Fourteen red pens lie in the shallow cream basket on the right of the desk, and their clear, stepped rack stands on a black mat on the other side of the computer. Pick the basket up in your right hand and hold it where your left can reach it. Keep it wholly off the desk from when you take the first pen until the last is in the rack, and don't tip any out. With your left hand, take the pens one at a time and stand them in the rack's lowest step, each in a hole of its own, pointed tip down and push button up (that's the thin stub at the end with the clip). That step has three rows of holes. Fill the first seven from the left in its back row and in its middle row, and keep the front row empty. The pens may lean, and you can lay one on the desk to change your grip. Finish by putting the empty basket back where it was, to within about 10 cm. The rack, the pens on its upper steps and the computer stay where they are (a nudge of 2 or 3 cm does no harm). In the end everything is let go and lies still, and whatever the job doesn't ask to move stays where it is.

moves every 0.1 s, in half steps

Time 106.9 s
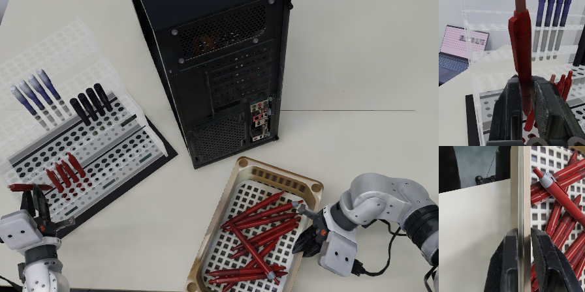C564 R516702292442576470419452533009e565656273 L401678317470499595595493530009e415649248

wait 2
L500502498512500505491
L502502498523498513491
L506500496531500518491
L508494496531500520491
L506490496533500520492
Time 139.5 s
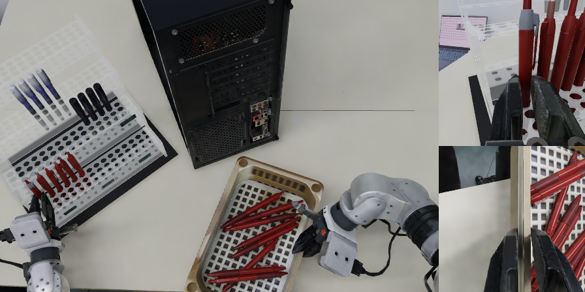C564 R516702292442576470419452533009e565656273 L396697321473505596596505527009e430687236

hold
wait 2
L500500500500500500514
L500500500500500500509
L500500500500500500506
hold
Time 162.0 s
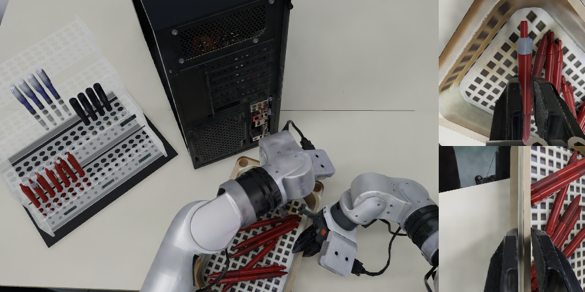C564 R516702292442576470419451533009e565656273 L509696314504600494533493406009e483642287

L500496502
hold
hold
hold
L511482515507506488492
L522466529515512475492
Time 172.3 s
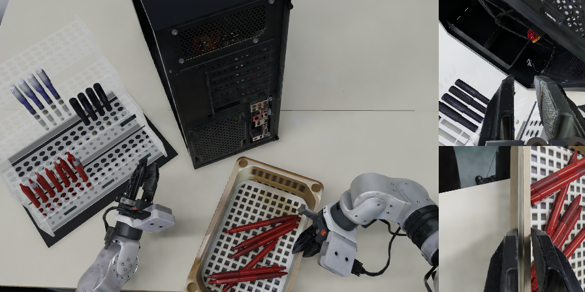C564 R516702292442576470419452533009e565656273 L453685331533479592556583499018e424680247

L574510498522544561500
L572512494519544559500
L566512492519544559500
L564512490519544559500
L558512491519546559500
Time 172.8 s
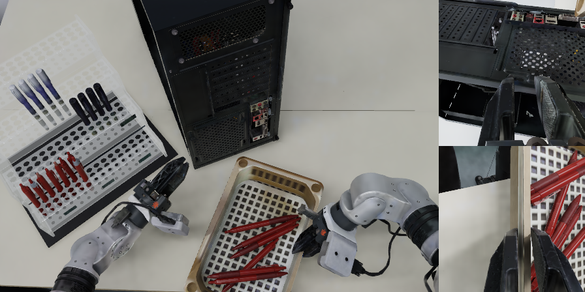C564 R516702292442576470419452533009e565656273 L469684330570488570513599504018e423675258

L555512489517544557500
L549516485515544557500
L547516483516544559500
L543518481516546559500
L539514482516544559500
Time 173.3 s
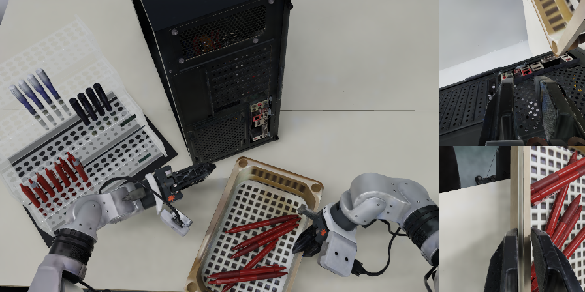C564 R516702292442576470419452533009e565656273 L481684327591515540475594523018e425666269

L535516480514544559500
L535518476512544559500
L531518476512544559500
L529520476512542559500
L523524475510542562500
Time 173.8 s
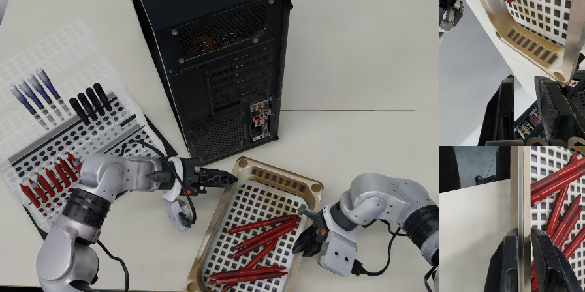C564 R516702292442576470419452533009e565656273 L490685321585552511450572548018e432656280

L521520475512542561500
L515522475512542561500
L515520475514542561500
L512524473514542561500
L512524471516542561500
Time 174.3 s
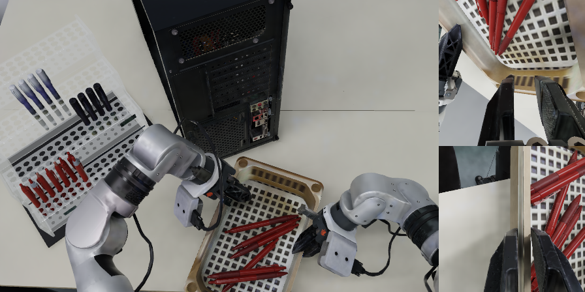C564 R516702292442576470419452533009e565656273 L495689314554584493446540574018e446646288

L506528474518544559500e569448516
L508528473517546557500e575448510
L503530478519546555500
L505532476517546553500
L497524488519538545500
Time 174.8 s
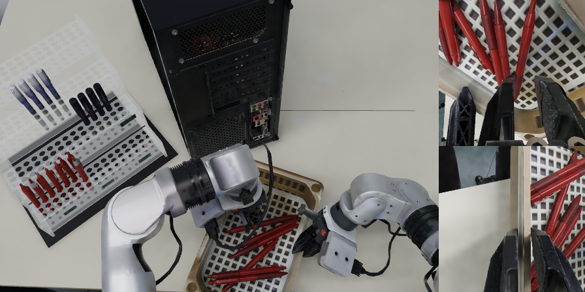C564 R516702292442576470419452533009e565656273 L498695306513599492469511595018e461637290

L496516496518532539500
L494506504513516523500e536476492
L497500510509506510500e520478493
L498498508
L500500508
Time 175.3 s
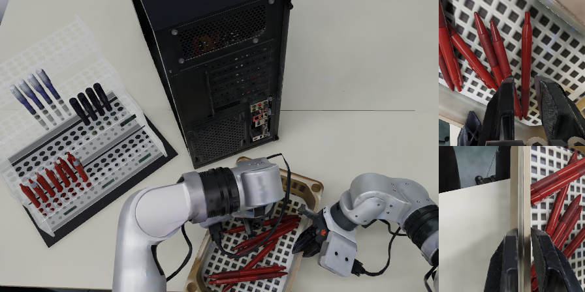C564 R516702292442576470419452533009e565656273 L497697305499600496480503598018e467635290

L501496510
L501494512
L501494510
L500498506
hold
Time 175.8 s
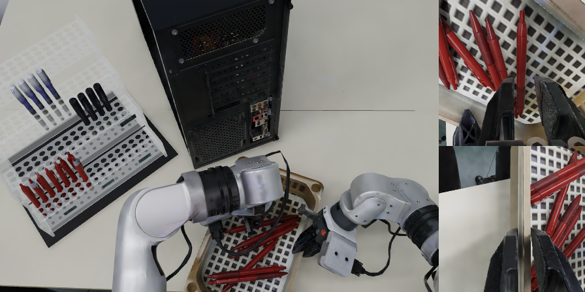C564 R516702292442576470419452533009e565656273 L497696306500600498479502598018e467634289

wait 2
L500514498
L500528498502498500500
L500542496
L502546494e506516504
L502538496e508506502
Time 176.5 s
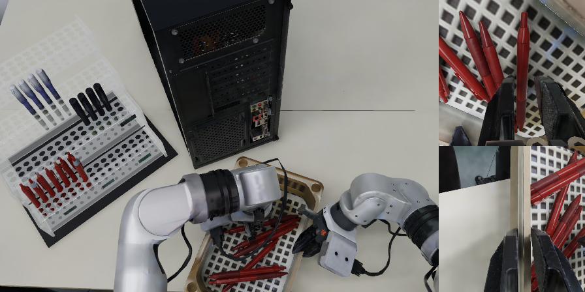C564 R516702292442576470419452533009e565656273 L497703306500600499479501598018e467638290

L502532498
L500524500
L500518498
L498512498
L496510496
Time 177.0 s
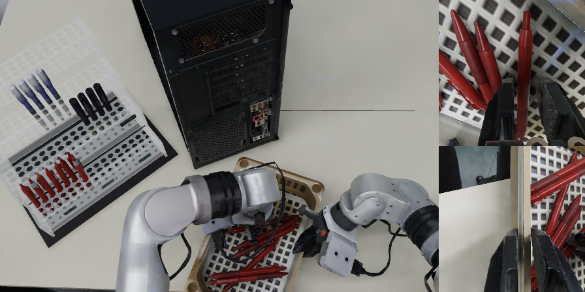C564 R516702292443576470419452534009e565656273 L498707306501600500479500598018e468639290

L496510496498498502482
L496508496498498502482
L496508498498498502492
R498496500 L496506498498500502492
L494506498498500502492
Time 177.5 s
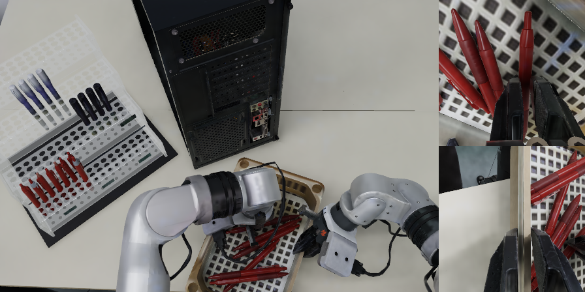C564 R516702291443576470419453533009e565656273 L498707306501600499478501598008e468639290

L496498496
R498496502 L496490498
L496472498
L496456500e501460490
R502502502 L498444500e501450486
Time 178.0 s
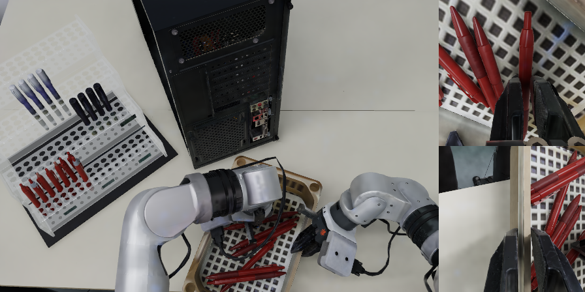C564 R515701292441575470420450532009e565656273 L497702306499600500478499598008e468636290

R506508500 L500440496
R506508500 L500464494
R506506498 L500482496
R504506500 L500494498
R504504500 L500494500
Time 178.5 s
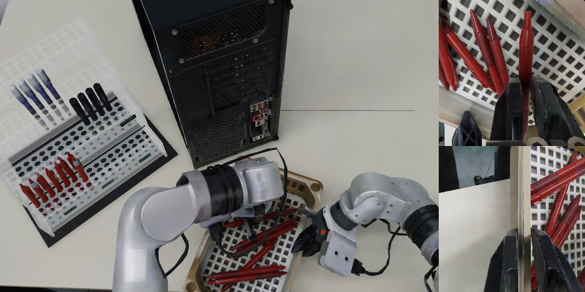C564 R516701292442576470419451533009e565656273 L497697306499600499478501598008e469630288

R502504500 L500494502
L500494502
hold
hold
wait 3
L500492500495488490492
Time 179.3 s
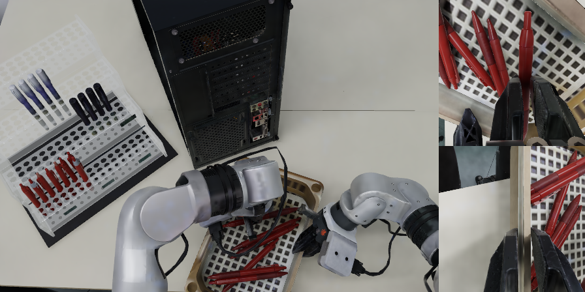C564 R516702292442576470419452533009e565656273 L497696306500600499477501597008e467630288

L498486502491476481492
L500476500482462467492
L502474498476456459493
L502470498469454454493
L504468498469454450492
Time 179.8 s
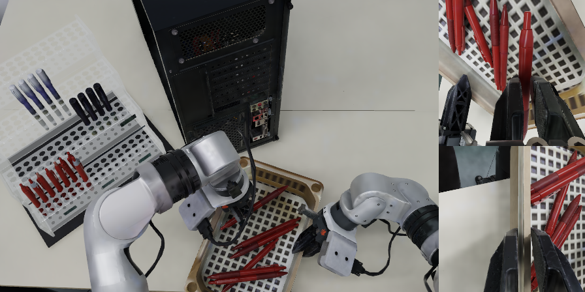C564 R516702292442576470419451533009e565656273 L494690307527596489451524584008e456631288

L506468496467456446493
L508468496467458442492
L508472496467462442492
L506472498466462440493
L504472498468464438492
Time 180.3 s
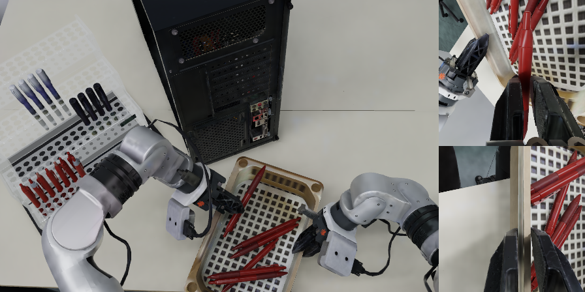C564 R516702292442576470419451533009e565656273 L492686308566573483444563553008e440637284

L502472500470462438492
L502472500470464436493
L500472502470464436493
L492472504472462436492
L486470507472460436493
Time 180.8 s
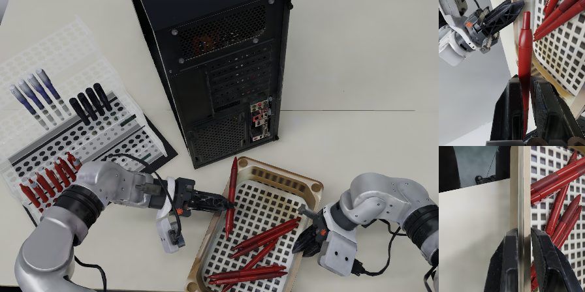C564 R516702292442576470419451533009e565656273 L488684308594535497466592519008e429646278

L482470507472458438492
L479470511472458438492
L471470514470456438493
L467472514470456440493
L457474515468452440493
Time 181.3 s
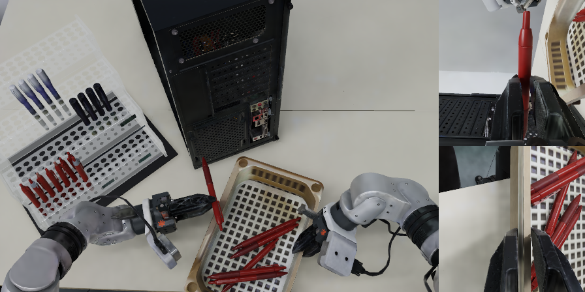C564 R516702292442576470419451533009e565656273 L480680310596496527506599492008e423652270

L453476517469452442493
L447478517469452442493
L443480517469452442493
L435484516469450442493
L429484516469450444493
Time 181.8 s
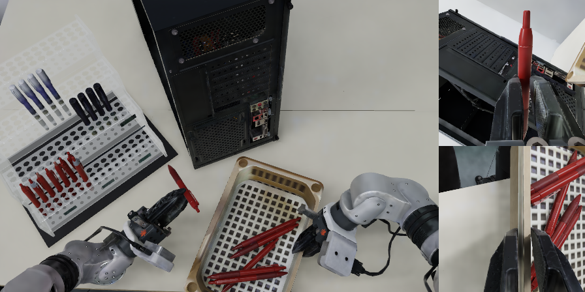C564 R516702292442576470419451533009e565656273 L468677313573471562550584480008e419655264

L421486515467450444493
L417490513467450444493
L411494511465450444493
L406496510465450444493
L402498508465450442493e488490465
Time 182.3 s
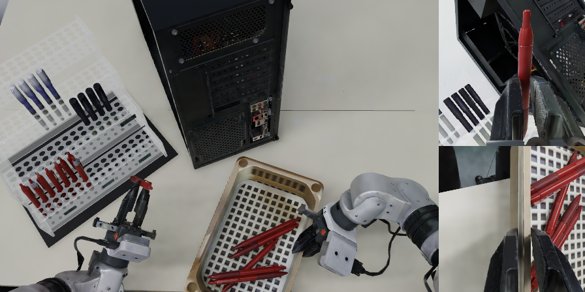C564 R516702292442576470419451533009e565656273 L449675316531469590584554489008e417654259

L400500506467450442492e490488465
L400492506470452440492
L402486508476454439492
L394498506476454437492
L388508509476454437492
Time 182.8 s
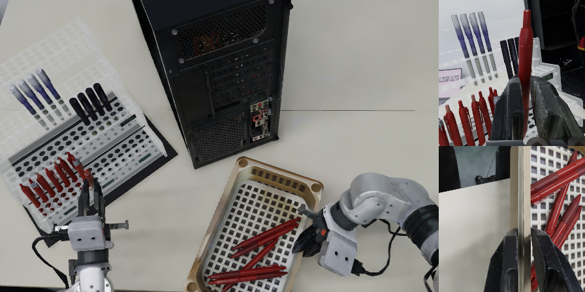C564 R516702292442576470419451533009e565656273 L426673318487484598598514516008e416650253

L397518524483466453492
L410524539488476469492
L444522529493486484492
L469514512496492494492
L492510500
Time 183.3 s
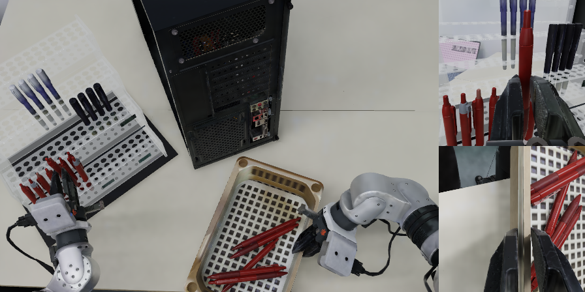C564 R516702292442576470419451533009e565656273 L413676324471493595596498529008e416649254

L498506498
L500506498
L500506498
L500506498
L500504498
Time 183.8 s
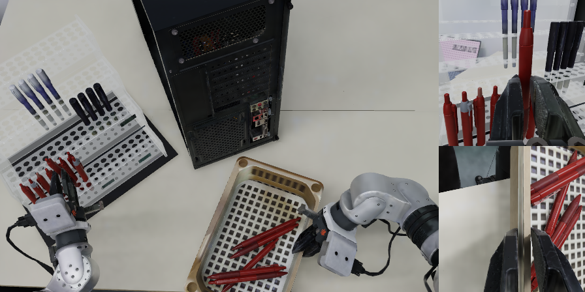C564 R516702292442576470419451533009e565656273 L413676324471494595596498529008e416650254

hold
hold
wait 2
L496502504
L494504508498500498492
L489504513
